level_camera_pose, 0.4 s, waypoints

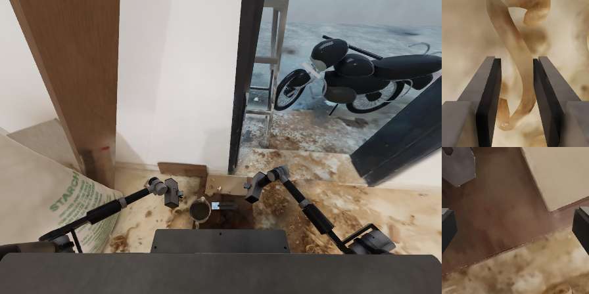R 164 880 360, -23 97 12, 43 -1 90, 60. L -255 973 358, 26 96 6, 22 0 -97, 15. Base. Camera 1020, 0 77 63, 100 0 0
R541720340477597512543499590060 L436743340526596506522500403015 B500500500

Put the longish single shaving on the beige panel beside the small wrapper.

R541720340477597512542499591060 L469738350527594522556503417000
